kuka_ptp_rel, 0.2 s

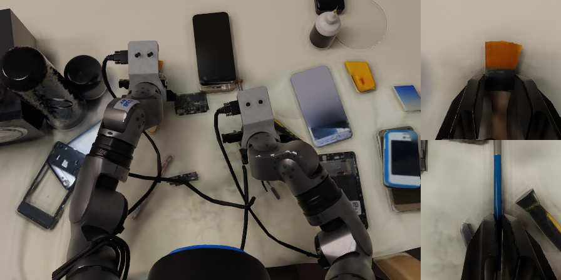R joints -41 -18 24 2 73 61 -53, 315 -68 15, 51 9 -85, 18 -98 0, 6. L joints -63 22 -28 43 -63 49 36, 409 108 11, 56 1 -83, 1 -100 0, 26. Camera 107 7 958, 19 0 -98, -2 -100 0

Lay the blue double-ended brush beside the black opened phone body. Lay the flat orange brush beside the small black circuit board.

R: PTP_REL {A1 -0.06, A2 0.25, A3 0.03, A4 0.07, A5 -0.03, A6 -0.02, A7 -0.20}
R: GRIP(0.0)
L: GRIP(19.5)
